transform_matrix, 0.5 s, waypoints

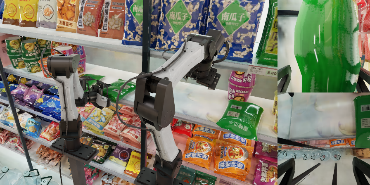R 276 -231 230, 61 15 -78, 0 -98 -20, 91. L 350 256 26, 92 -33 -22, -21 7 -97, 97. Camera -536 -372 605, 79 39 -47, 44 -90 0
right matrix: 0.793 -0.005 0.610 0.276 -0.124 -0.980 0.153 -0.231 0.597 -0.197 -0.778 0.230; gripper: 0.091
left matrix: -0.339 -0.213 0.916 0.350 -0.941 0.066 -0.333 0.256 0.010 -0.975 -0.223 0.026; gripper: 0.097

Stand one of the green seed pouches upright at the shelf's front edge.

right matrix: 0.793 -0.003 0.609 0.276 -0.121 -0.981 0.153 -0.232 0.597 -0.194 -0.778 0.230; gripper: 0.090
left matrix: -0.340 -0.231 0.912 0.345 -0.940 0.061 -0.336 0.252 0.022 -0.971 -0.237 0.021; gripper: 0.098
